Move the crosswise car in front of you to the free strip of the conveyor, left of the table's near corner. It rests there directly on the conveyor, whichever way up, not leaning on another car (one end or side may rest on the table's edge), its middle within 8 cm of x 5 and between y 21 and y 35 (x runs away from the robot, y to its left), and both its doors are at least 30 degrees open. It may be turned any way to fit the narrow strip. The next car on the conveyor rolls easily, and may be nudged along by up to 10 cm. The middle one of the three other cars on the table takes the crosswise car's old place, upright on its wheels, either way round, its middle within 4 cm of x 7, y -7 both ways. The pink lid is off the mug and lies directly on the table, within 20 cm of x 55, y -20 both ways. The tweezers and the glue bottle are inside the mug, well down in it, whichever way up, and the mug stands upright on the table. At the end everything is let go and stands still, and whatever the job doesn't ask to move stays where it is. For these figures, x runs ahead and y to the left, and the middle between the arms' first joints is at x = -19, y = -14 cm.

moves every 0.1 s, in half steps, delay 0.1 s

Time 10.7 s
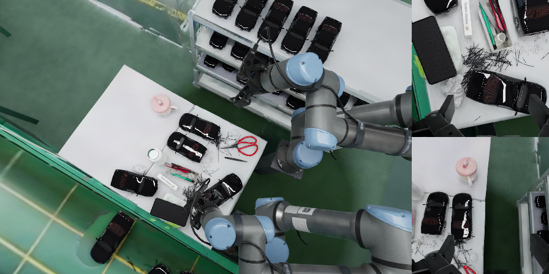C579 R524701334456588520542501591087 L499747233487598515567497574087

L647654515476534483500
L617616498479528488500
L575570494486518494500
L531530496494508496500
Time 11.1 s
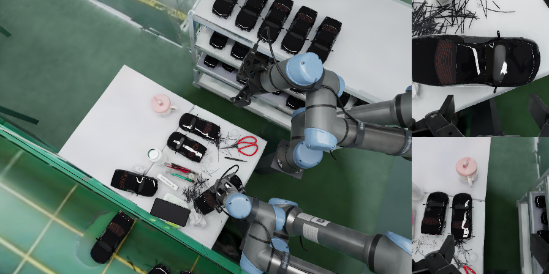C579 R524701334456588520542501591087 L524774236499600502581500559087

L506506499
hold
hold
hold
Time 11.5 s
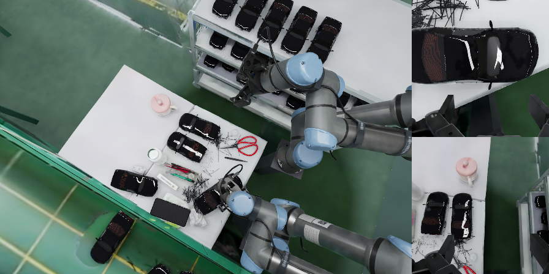C579 R524701334456588520542501591087 L527776235501600500582500557087

L503510496500500500460
L505518493500500500460
L508526489500500500460
L508526489501502502460
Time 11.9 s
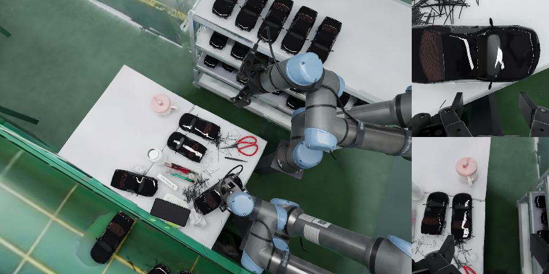C579 R524701334456588520542501591087 L528779234501600500582499557052

L510528488501502502470
L510526488500500500475
L508526489500500500489
L507526492
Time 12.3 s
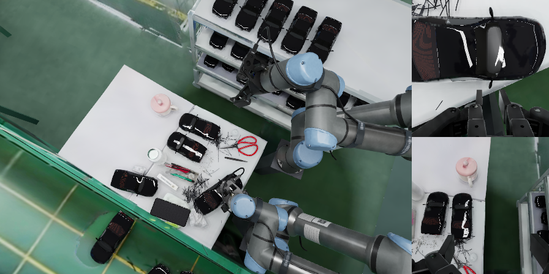C579 R524701334456588520542501591087 L529783232500600500582500557022

L505528493
L505528496
L503530496
L502530499
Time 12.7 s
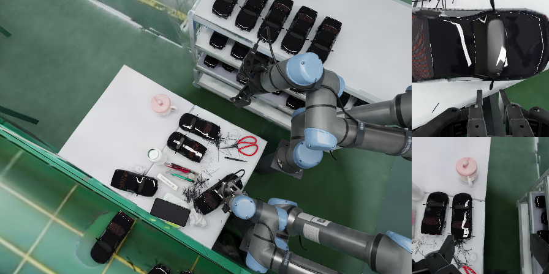C579 R524701334456588520542501591087 L530788231500600500582500557021

L502524499
L500518500
L500510500
L500506500
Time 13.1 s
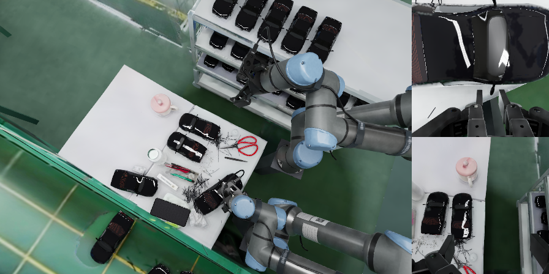C579 R524701334456588520542501591087 L530792231500600500582500557021

L502502499500500500478
L502500499500500500478
L500500500500500500479
L500500500500500500493
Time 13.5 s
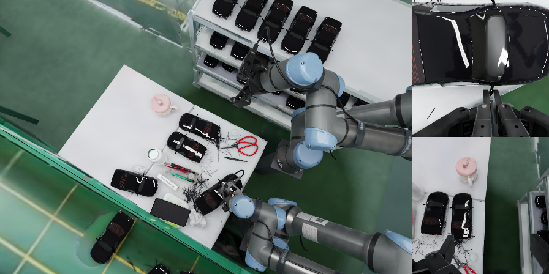C579 R524701334456588520542501591087 L530792231500600500582500557006

L503498501500486500493
L505498502500472500493
L507498501500462500493
L507500501500462500493
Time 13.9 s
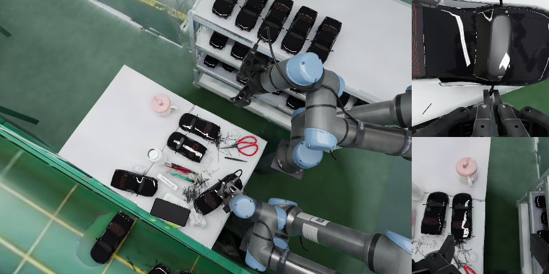C579 R524701334456588520542501591087 L531792231500600500574500568006

L507500501500462500493
L507500501500462500493
L507500501500462500493
L508500503500462500493
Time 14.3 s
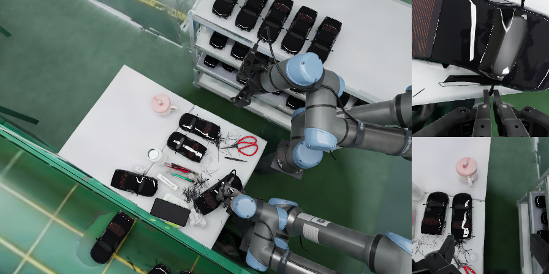C579 R524701334456588520542501591087 L532792231500600500557500582006

L508500503500462500493
L508500503500464500493
L506500504500464500493
L506500504500462500493
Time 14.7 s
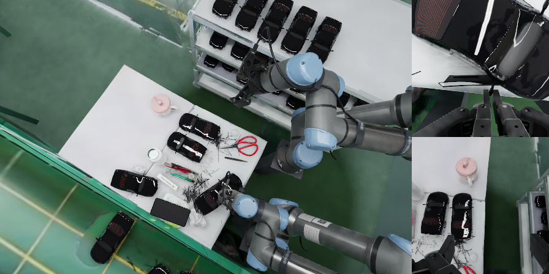C579 R524701334456588520542501591087 L533792232500600500536500593006

L504500503500476500493
L503498501500490500493
L500498500500500500514
L500498500500500500510
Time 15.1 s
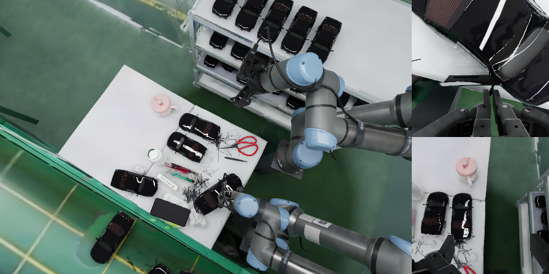C579 R524701334456588520542501591087 L534792232500600500523500597006

L498498501500500500510
hold
L498476501500500500505
L499456503500500500505
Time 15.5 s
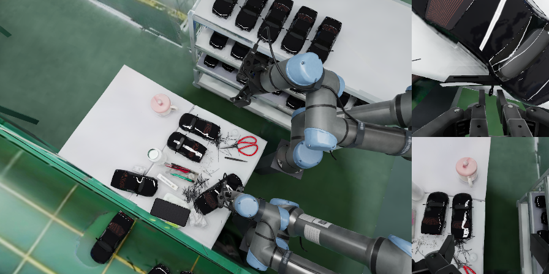C579 R524701334456588520542501591087 L534792232500600500523500597016

L486450511498518501505
L477462520498534501500
L468470527500546500500
L468470529500544500500
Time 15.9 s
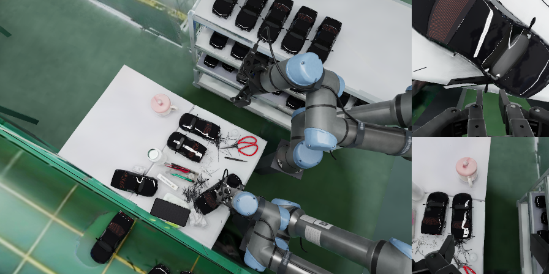C579 R524701334456588520542501591087 L531784235500600500536500593021

L466472530500546500500
L466472530500546500500
L465472528500546500500
L466470530500544500500
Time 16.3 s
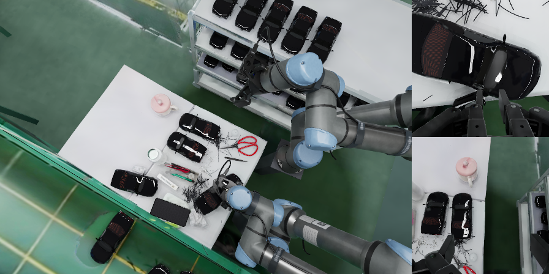C579 R524701334456588520542501591087 L525779240500600500562500579021

L468470529500544500500
L468470529500546500500
L480482519500530500500
L492494506500512500500
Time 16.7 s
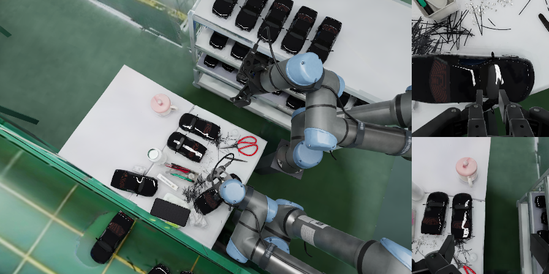C579 R524701334456588520542501591087 L519773245500600500581500559021

hold
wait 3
L497510508
L492518515
L490524520
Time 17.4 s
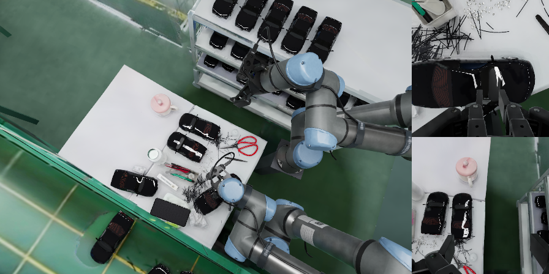C579 R524701334456588520542501591087 L518774246500600500582500557021

L491524518
L492524520
L492524520
L492522520
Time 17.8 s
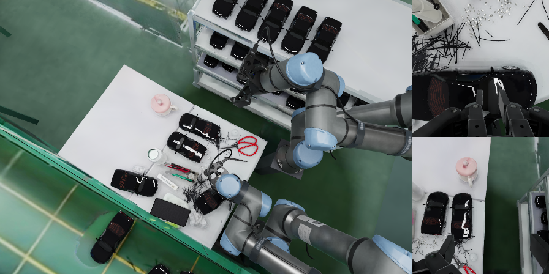C579 R524701334456588520542501591087 L516779251500600500582500557021

L491522518
L490522520
L490524520
L490522520
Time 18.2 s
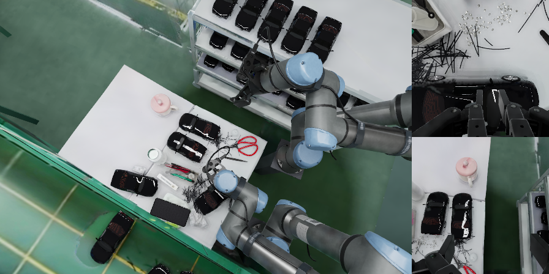C579 R524701334456588520542501591087 L514782253500600500582500557021

L489522519
L490524516
L493528512
L497530508
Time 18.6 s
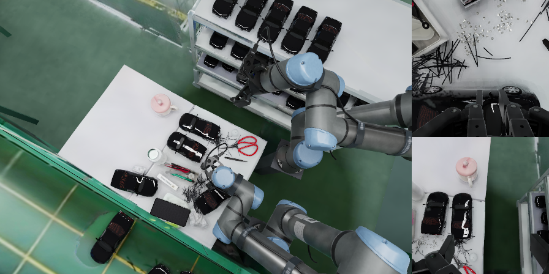C579 R524701334456588520542501591087 L513787257500600500582500557021

L501532502
L500526500
L500518500
L500510500
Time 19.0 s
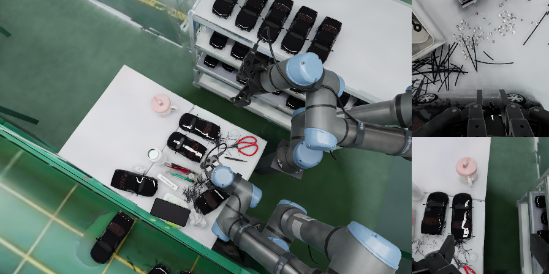C579 R524701334456588520542501591087 L512792257500600500582500557021

L502504499
L502502499500502500478
L500500500500502500478
L500500500500500500479
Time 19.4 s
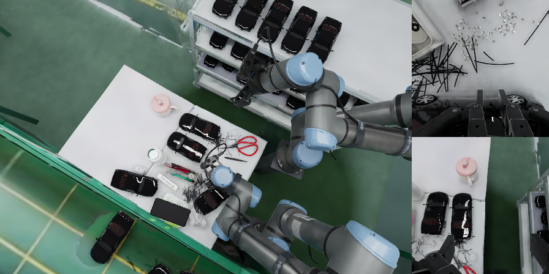C579 R524701334456588520542501591087 L513793257500600500583500556006

L500498500500500500493
L502498504500514500493
L503498505500528500493
L502498508500536500493
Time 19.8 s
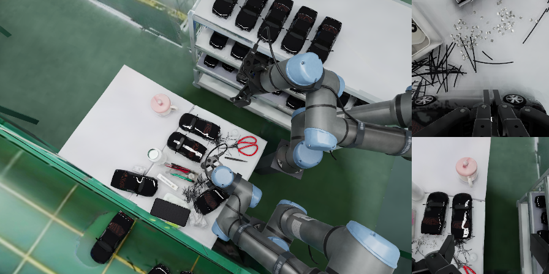C579 R524701334456588520542501591087 L513793257500600500585500552006

L501498506500536500493
L502500508500538500493
L504500507500538500493
L504500507500538500493
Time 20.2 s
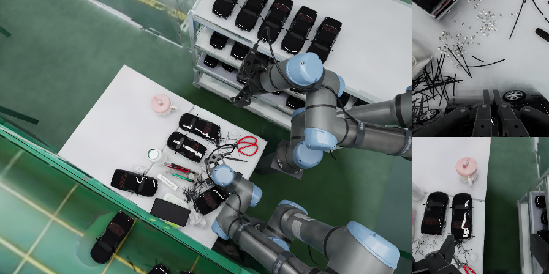C579 R524701334456588520542501591087 L513792258500600500595500531006

L504498507500536500493
L505498506500538500493
L505500506500538500493
L504500505500538500493
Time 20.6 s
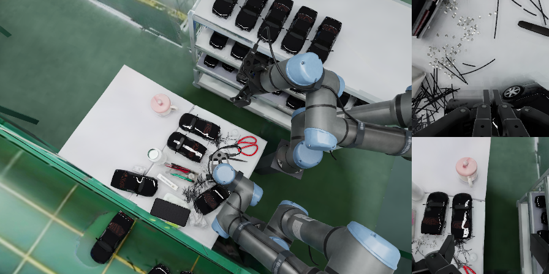C579 R524701334456588520542501591087 L514792259500600500600500504006

L504500505500536500494
L504498503500522500493
L501498502500510500493
L500498500500500500514
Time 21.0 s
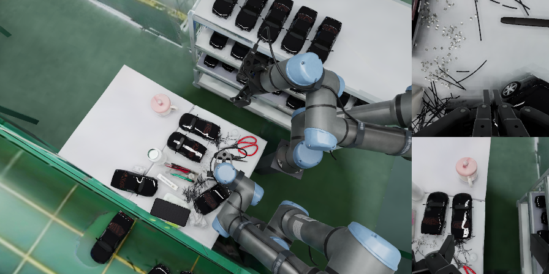C579 R524701334456588520542501591087 L515792260500600500599500489006

L498498501500500500510
L498498501500500500510
hold
L500478500
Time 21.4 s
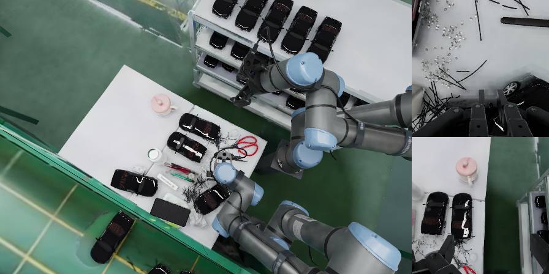C579 R524701334456588520542501591087 L515792260500600500599500488016

L499456498
L497452486501516502540
L496466473501532502540
L497476462500544500540
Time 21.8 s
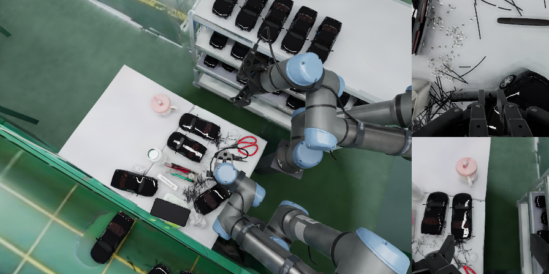C579 R524701334456588520542501591087 L515785258500600500598500479031

L499476461499544498540
L498476459500544500540
L499478461500544500530
L498478459500544500517
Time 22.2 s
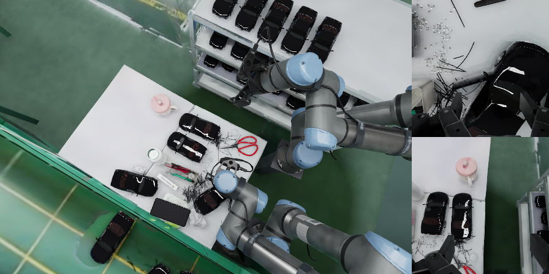C579 R524701334456588520542501591087 L514780250500600500588500453083

L498478459499544498500
L498476459500544500500
L499478461500544500500
L499478461500544500500
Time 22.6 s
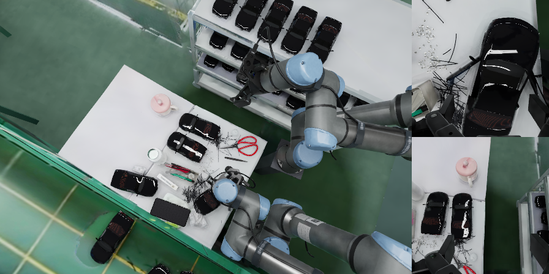C579 R524701334456588520542501591087 L513777244500600500574500432087

L498478459499544498500
L498486474500528500500
L499494489500512500500
hold
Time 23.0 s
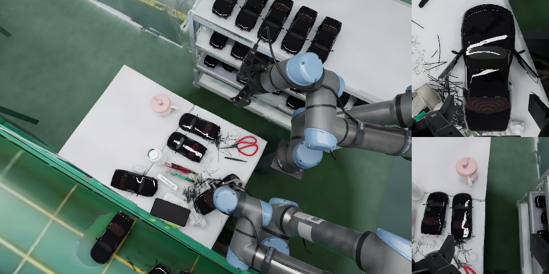C579 R524701334456588520542501591087 L513773238500600500556500417087

hold
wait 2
L500510500
L502520499
L502530499
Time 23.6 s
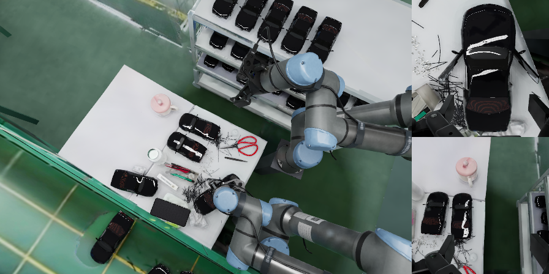C579 R524701334456588520542501591087 L513774238500600500556500417087

L502530499
L502530499
L502528499
L502530499
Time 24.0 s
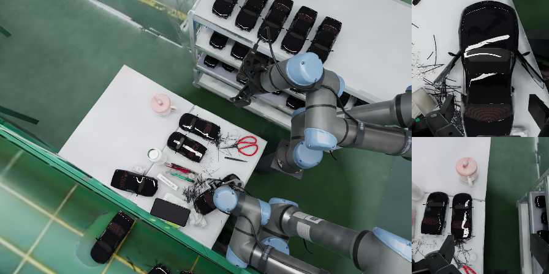C579 R524701334456588520542501591087 L513779238500600500556500417087

L502530499
L502530499
L502528499
L500528500
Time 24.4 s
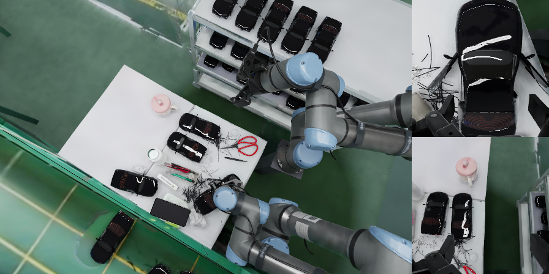C579 R524701334456588520542501591087 L513785238500600500556500417087

L500530500
L500530500
L502530499
L500522500
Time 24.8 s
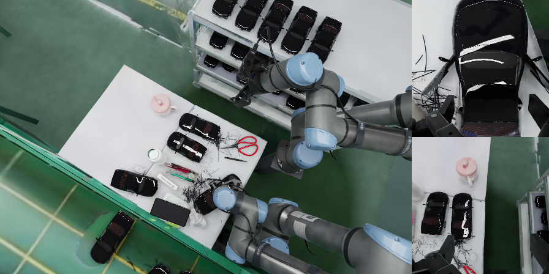C579 R524701334456588520542501591087 L513790238500600500556500417087

L500516500
L500508500
L502506499
L500502500500502500460
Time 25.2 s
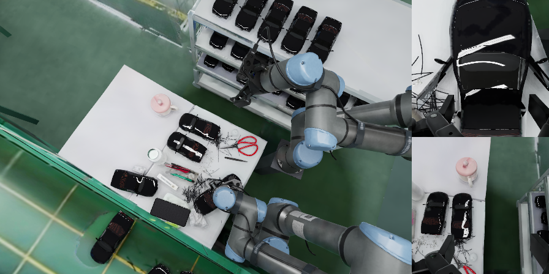C579 R524701334456588520542501591087 L513792238500600500556500417087

L500502500500502500460
L500500500500500500460
L500500500500500500460
L500500500500500500460
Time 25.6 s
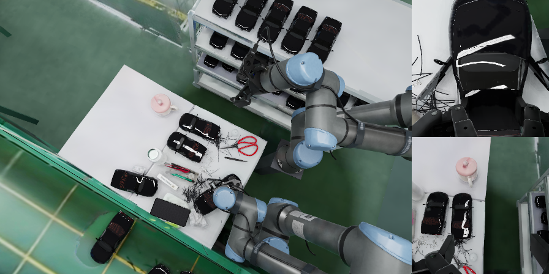C579 R524701334456588520542501591087 L513793238500600500556500417049

L500500500500500500460
L502500499500500500460
L502500499500500500460
L502500499500500500460
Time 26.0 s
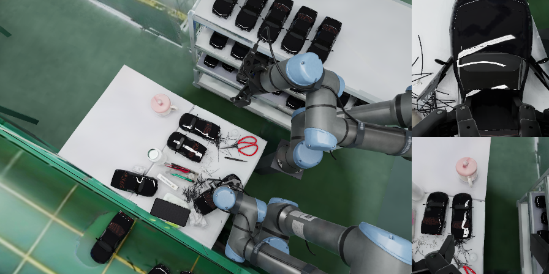C579 R524701334456588520542501591087 L513793238500600500556500417044

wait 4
L500492500
L500484500
L497458499
L496436500
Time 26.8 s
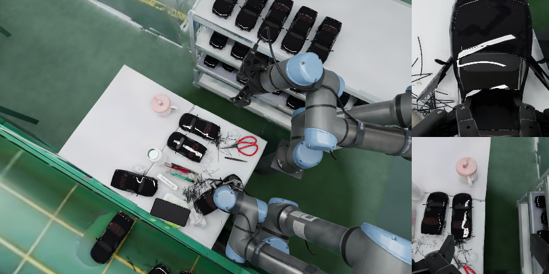C579 R524701334456588520542501591087 L514791238501600500556499417044

L485418478
L477418458
L467420436
L466424430
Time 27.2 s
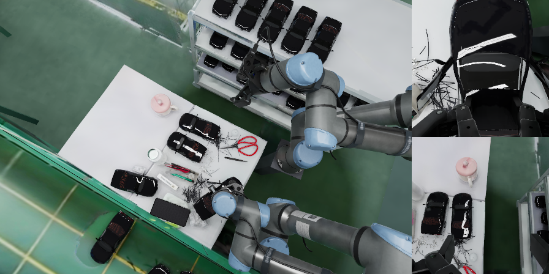C579 R524701334456588520542501591087 L512778233500600500556499417044

L475452452
L489478481
hold
hold
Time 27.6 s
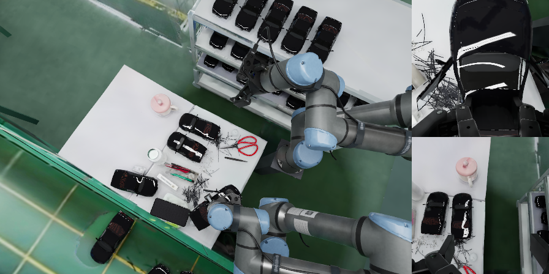C579 R524701334456588520542501591087 L508770225500600500556500417044

L496498502
L496498502
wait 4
L496500497500498500490
L492500493500490500490
L481500485500476500490
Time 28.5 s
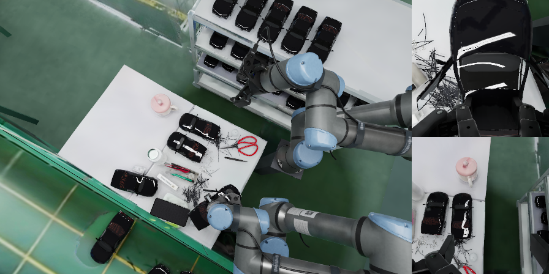C579 R524701334456588520542501591087 L508770225500600500557500418044

L472502478500464500490
L463504469500452500490
L457504461500444500490
L453504454500434500490
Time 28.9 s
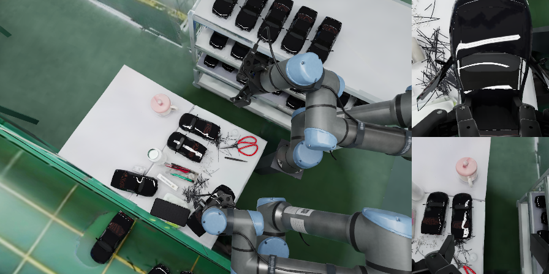C579 R524701334456588520542501591087 L502770221500600500575500434044

L450504447500428500490
L448508439500422500490
L447508432500418500490
L449510427500414500490
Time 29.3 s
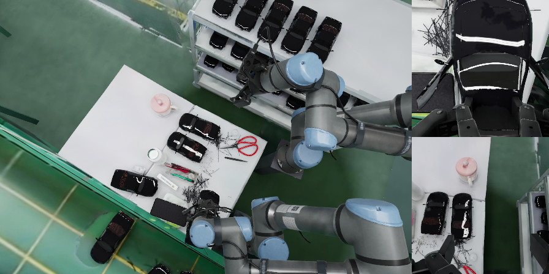C579 R524701334456588520542501591087 L493771211500600500597500475044

L452508424500414500490
L453510418500414500490
L460510417500416500490
L464512417500420500490
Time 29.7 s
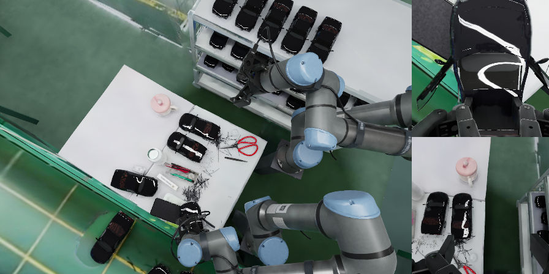C579 R524701334456588520542501591087 L483773195500600500593500536044

L470512421500424500490
L475510426500430500490
L482510431500436500490
L485508438500446500490
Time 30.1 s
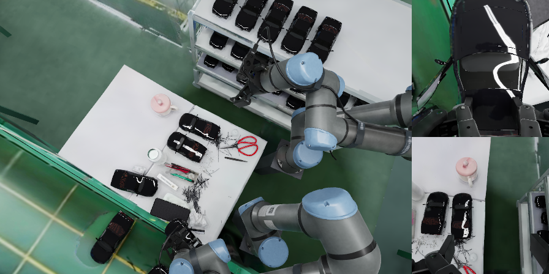C579 R524701334456588520542501591087 L478775181500600500568500574044

L491508449500456500490
L493506463500466500490
L496504478500480500490
L497502490500490500490
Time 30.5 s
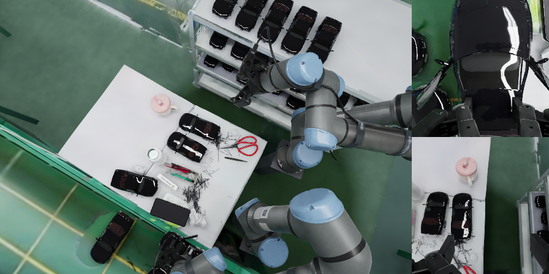C579 R524701334456588520542501591087 L477776174500600500550500587044

L500500496
hold
hold
hold
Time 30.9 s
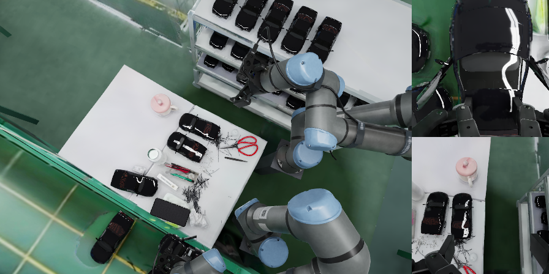C579 R524701334456588520542501591087 L477776173500600500548500588044

hold
L500510500
L500522500
L501530502
L503532501
L503530501
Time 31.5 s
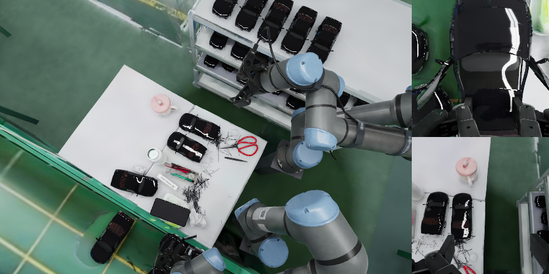C579 R524701334456588520542501591087 L476780173500600500548500588044

L503532501
L501530502
L501532502
L500530500
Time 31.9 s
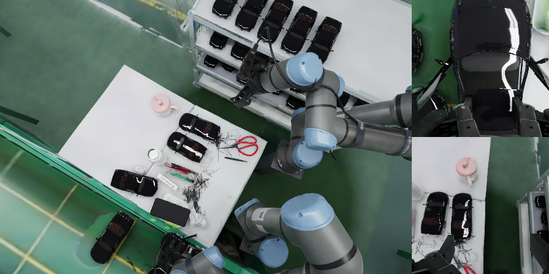C579 R524701334456588520542501591087 L477785173500600500548500588044

L503532501
L501530502
L503530501
L500524500
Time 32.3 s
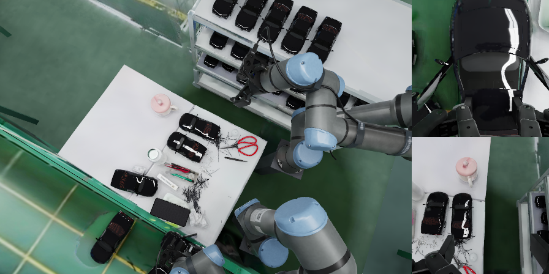C579 R524701334456588520542501591087 L476791173500600500548500588044

L503518501
L501510502
L503506501
L501504502500500500530
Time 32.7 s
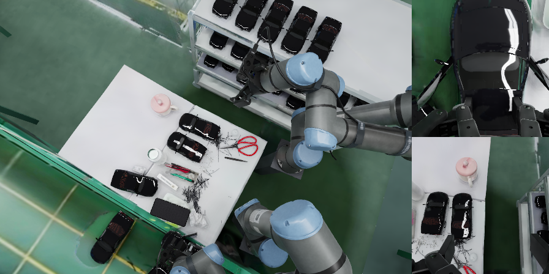C579 R524701334456588520542501591087 L477793173500600500548500588044

L501502502500502500530
L501502502500502500530
L503502501501500497522
L503500501502500499509
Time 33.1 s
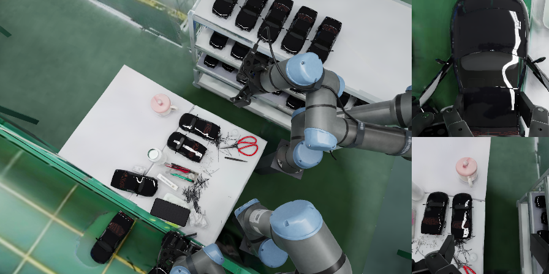C579 R524701334456588520542501591087 L477793173500600500548500588074

hold
L500484500
L500472500
L504430505500496500500
